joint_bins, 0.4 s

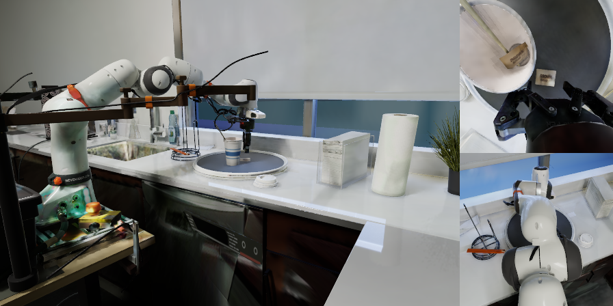R joints -9 57 -10 -53 9 107 29, 748 -185 66, -5 3 -100, 74 68 -2, 79. Camera -407 -1067 395, 74 63 -23, 65 -76 -2

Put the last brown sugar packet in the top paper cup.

128 130 128 124 128 133 127 237
